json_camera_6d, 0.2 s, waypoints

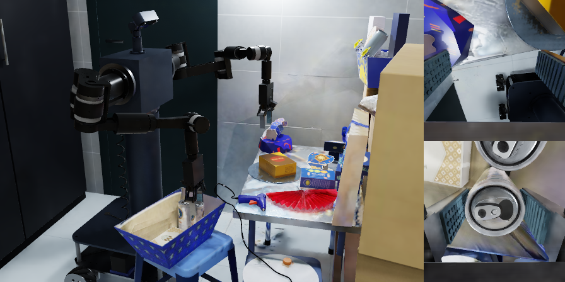R -56 257 1691, 7 95 30, 39 -30 87, 52. L 257 -72 2128, 2 96 30, -43 28 -86, 84. Camera 822, 0 -94 -34
{"right": {"position": [-0.056, 0.257, 1.691], "rotation": [-0.919, -0.057, 0.389, 0.387, -0.303, 0.871], "gripper": 0.052}, "left": {"position": [0.257, -0.072, 2.128], "rotation": [0.902, 0.107, -0.419, -0.432, 0.276, -0.859], "gripper": 0.084}}

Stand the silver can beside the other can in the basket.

{"right": {"position": [-0.056, 0.260, 1.692], "rotation": [-0.919, -0.062, 0.389, 0.389, -0.297, 0.872], "gripper": 0.051}, "left": {"position": [0.257, -0.072, 2.128], "rotation": [0.902, 0.108, -0.417, -0.430, 0.277, -0.859], "gripper": 0.084}}
